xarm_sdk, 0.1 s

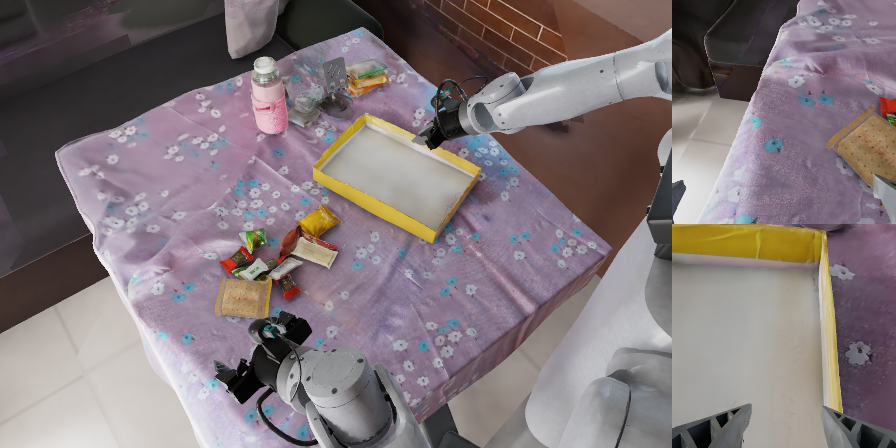R 469 -448 75, 68 -5 -73, -6 -100 1, 29. L 460 205 183, 81 -9 -57, -14 -99 -3, 83. Camera 170 431 959, 30 -51 -80, -85 -52 2
right.set_servo_cartesian([468.6, -448.1, 75.5, 179.3, -42.9, -3.1])
right.set_gripper_position(301)
left.set_servo_cartesian([460.3, 205.0, 182.8, -176.5, -55.0, -10.9])
left.set_gripper_position(850)

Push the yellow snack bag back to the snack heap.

right.set_servo_cartesian([488.4, -386.5, 95.9, 179.9, -38.3, -2.4])
right.set_gripper_position(268)
